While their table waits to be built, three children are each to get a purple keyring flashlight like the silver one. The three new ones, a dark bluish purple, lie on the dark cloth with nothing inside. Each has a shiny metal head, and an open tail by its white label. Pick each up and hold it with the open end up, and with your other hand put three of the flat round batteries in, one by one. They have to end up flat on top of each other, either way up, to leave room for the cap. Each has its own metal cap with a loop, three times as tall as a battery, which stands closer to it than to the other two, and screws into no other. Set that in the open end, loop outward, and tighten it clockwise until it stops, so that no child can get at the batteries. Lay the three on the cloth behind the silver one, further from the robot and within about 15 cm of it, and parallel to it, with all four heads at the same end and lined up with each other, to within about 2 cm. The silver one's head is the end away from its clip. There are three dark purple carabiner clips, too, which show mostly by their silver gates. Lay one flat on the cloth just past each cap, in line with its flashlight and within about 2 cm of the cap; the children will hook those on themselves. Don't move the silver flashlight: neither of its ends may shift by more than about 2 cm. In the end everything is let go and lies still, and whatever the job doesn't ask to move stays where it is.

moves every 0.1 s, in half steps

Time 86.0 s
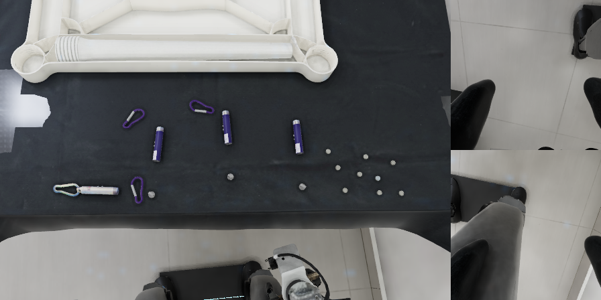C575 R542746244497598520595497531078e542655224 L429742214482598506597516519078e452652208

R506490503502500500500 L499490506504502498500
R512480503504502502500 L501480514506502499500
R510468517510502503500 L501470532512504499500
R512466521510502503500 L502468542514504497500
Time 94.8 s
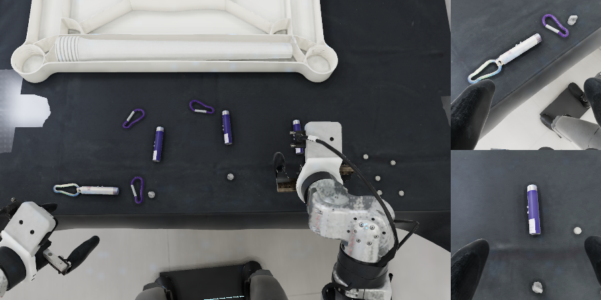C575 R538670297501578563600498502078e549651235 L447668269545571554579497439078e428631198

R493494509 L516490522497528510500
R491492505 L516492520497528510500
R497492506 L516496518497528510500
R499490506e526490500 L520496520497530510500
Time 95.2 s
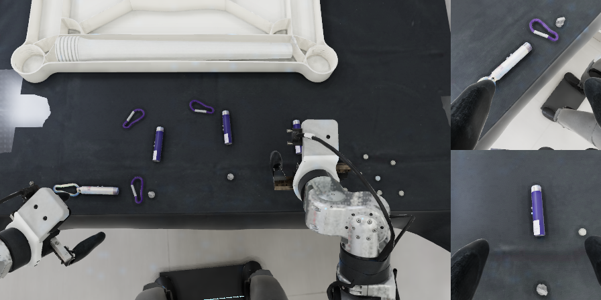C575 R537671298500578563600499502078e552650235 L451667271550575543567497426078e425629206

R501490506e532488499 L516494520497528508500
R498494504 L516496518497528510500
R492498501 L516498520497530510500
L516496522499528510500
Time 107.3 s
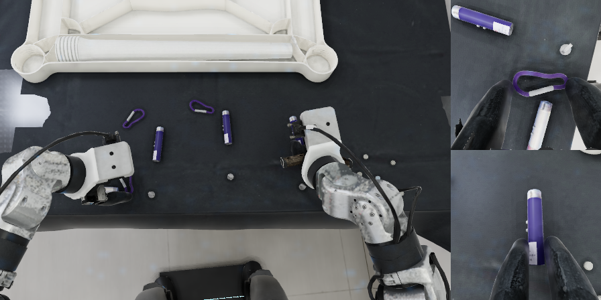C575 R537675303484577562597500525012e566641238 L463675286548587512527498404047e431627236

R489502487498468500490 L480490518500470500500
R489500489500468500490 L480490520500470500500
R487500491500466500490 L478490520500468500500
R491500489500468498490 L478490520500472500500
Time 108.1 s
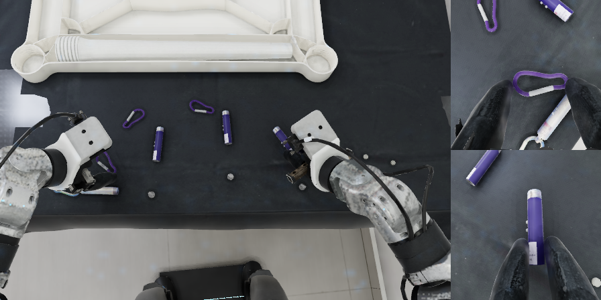C575 R533674300461577551580501560012e574631239 L455672293540587528560498420047e431627236

R495502491500468498490 L478496520498470500500
R497500494500470498490 L478496520500470500500
R497502494500470498490 L478496520500470500500
R497502494500468498490 L476494522500468500500
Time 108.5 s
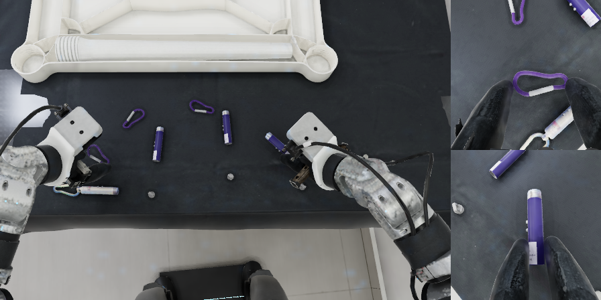C575 R531673298451577542566501575012e575628241 L451672296535587535573498432047e432628236

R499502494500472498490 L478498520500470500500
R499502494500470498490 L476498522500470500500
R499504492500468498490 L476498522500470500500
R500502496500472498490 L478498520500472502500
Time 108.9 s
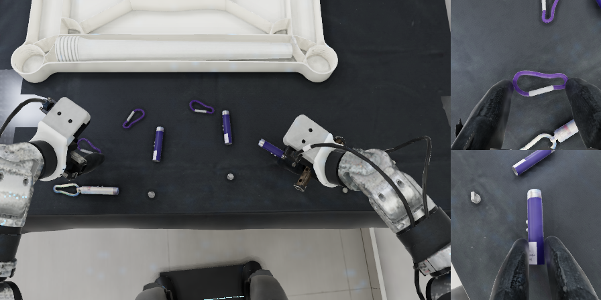C575 R529673297445576533552501585012e575626242 L448672299529587540583498444047e433628238

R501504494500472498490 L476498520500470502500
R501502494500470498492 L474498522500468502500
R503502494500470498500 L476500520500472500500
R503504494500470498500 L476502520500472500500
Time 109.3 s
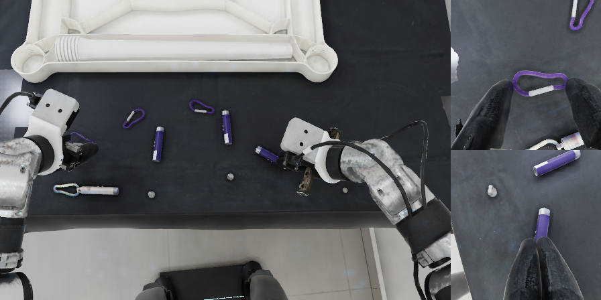C575 R527673295439576521533501594000e575625244 L443672303521587544592497462047e435630240

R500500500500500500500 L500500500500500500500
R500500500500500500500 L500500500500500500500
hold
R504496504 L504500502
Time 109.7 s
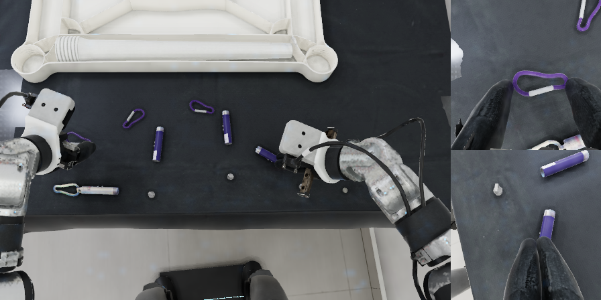C575 R527673294438576519530501595000e574625245 L443672303520587544593497464047e436630240

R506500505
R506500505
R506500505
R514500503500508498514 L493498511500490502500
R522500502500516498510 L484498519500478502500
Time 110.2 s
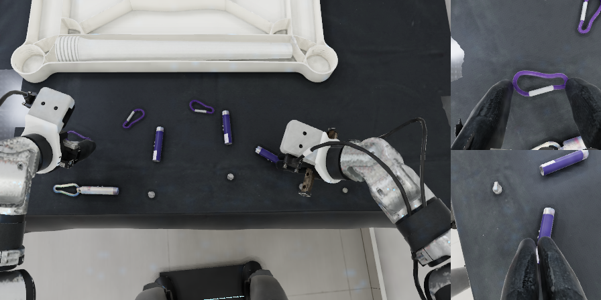C575 R528673294439577520532501595006e575624244 L442672304519587545594497467047e436630241

R522498500500516500506 L480500518500474502500
R518494500500518502508 L472502517500470504500
R520496502502518500509 L472502519500470504500
R520496502502518500506 L474502520500472502500
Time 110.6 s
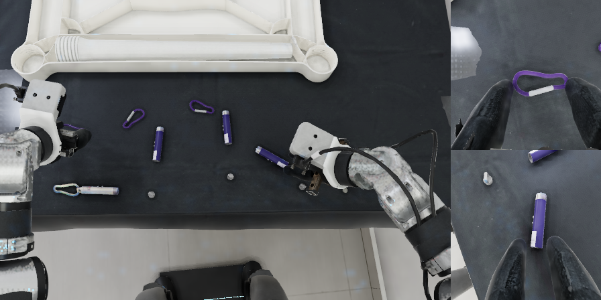C575 R532673294442577526541500591017e577624241 L439673308511587548599497484047e440630244

R518496502502516500511 L474504516500474504500
R516496502500514500510 L477506514500476504500
R516496500500514500506 L483506514500480504500
R516496500500512500500 L483506512500482504500
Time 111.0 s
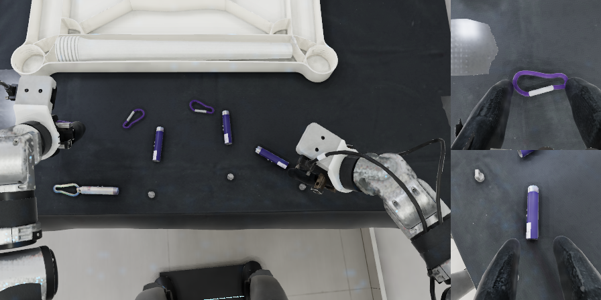C575 R534673293444577530548500588027e578623240 L436674310503588548600497498047e443630247

R512496499500510500500 L487504511500488504500
R506496503 L489506509500492504500
R504498502 L491506507502494504500
R504500500 L493508507502494504500
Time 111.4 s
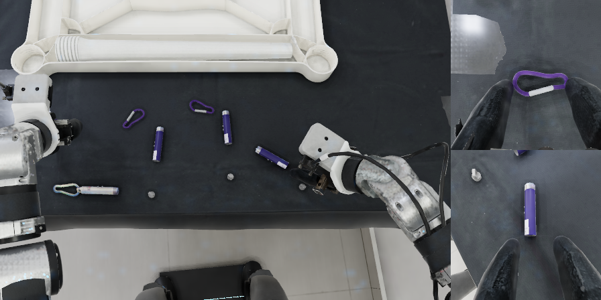C575 R535673293445577532550500587027e578623239 L434675311500588548600498504047e444629248

L495506510502496504500
L493510505500496504500
L495506508502496504500
L497504506
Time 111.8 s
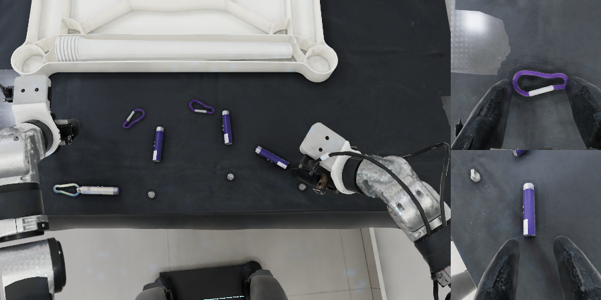C575 R535673294445577532551500586027e579623239 L433677311498588548600498508047e445630249

L499502506
L499502506
L502504504
L502502504
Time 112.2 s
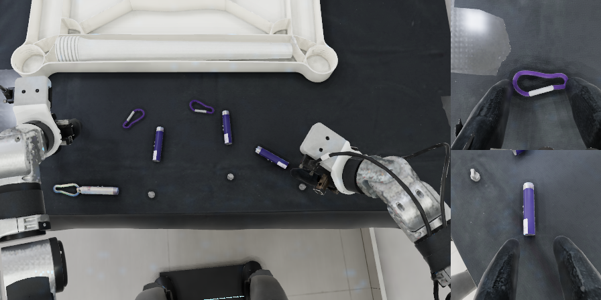C575 R535673294445577532551500586027e579623239 L433678312497588548600498509047e445630249

L502502504
L502502504
L502504502
L502504502
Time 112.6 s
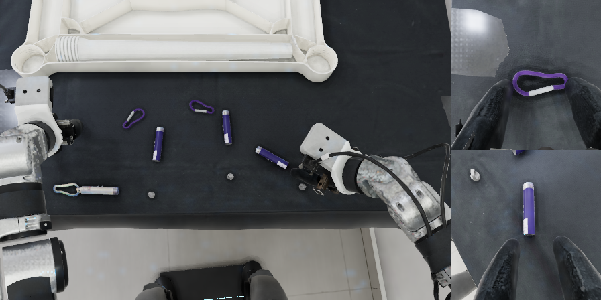C575 R535673294445577532551500586027e579623239 L433679312497587549600498509047e446630249

L500506502
L500506502
L500506502
L502506502
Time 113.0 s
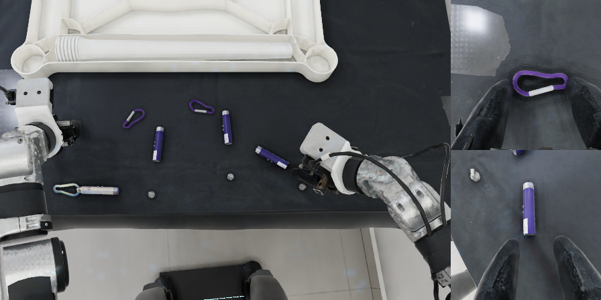C575 R535673294445577532551500586027e579623239 L433680312497588548600498509047e446630249

L502504502
L502500504
hold
hold
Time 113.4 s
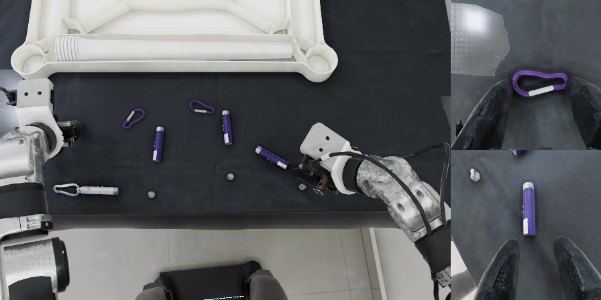C575 R535673294445577532551500586027e579623239 L433681312497588548600498509047e446630249

L502498502
L502498502
L502496504
L502498502
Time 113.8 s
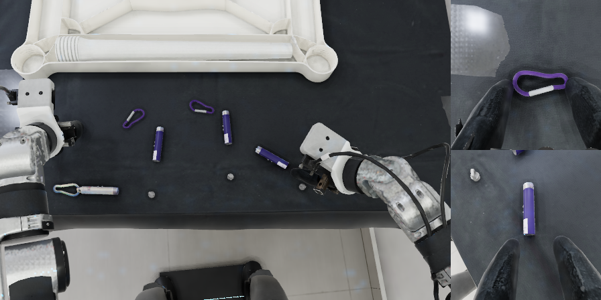C575 R535673294445577532551500586027e579623239 L433681312496588548600500508047e446630249

hold
hold
hold
R494506503
R487512505
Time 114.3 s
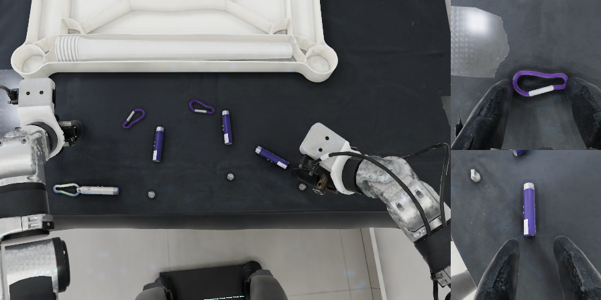C575 R534673294445577532551500586027e578623239 L433680312496588548600500508047e446630249

R483518506
R485520505
R487518507
R489516505
